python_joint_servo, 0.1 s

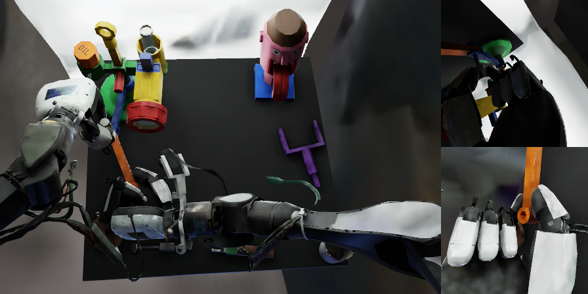R joints -34 -98 76 -55 25 -115, 415 156 49, 62 26 -74, 40 -92 1, 13, tips 43 86 59, 44 47 64, 24 70 -1, 38 69 -17, 50 68 -32. L joints 21 -53 59 -100 -36 135, 502 193 103, 15 -53 -83, 95 31 -3, 14, tips 23 -87 74, 22 -45 75, 20 -72 15, 37 -71 4, 53 -69 -8. Camera 150 -3 854, 37 -2 -93, -3 -100 0
right.servo_j([-0.595, -1.714, 1.333, -0.967, 0.437, -2.009])
right.gripper.move(0.013)
right.move_thumb(0.043, 0.086, 0.059)
right.move_index(0.044, 0.047, 0.064)
right.move_middle(0.024, 0.070, -0.001)
right.move_ring(0.038, 0.069, -0.017)
right.move_little(0.050, 0.068, -0.032)
left.servo_j([0.373, -0.921, 1.023, -1.753, -0.635, 2.354])
left.gripper.move(0.014)
left.move_thumb(0.023, -0.087, 0.074)
left.move_index(0.022, -0.045, 0.075)
left.move_middle(0.020, -0.072, 0.015)
left.move_ring(0.037, -0.071, 0.004)
left.move_little(0.053, -0.069, -0.008)

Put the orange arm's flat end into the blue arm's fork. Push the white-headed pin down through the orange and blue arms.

right.servo_j([-0.595, -1.714, 1.332, -0.967, 0.436, -2.010])
right.gripper.move(0.000)
left.servo_j([0.403, -0.933, 1.035, -1.726, -0.627, 2.313])
left.gripper.move(0.000)
left.move_thumb(0.023, -0.088, 0.074)
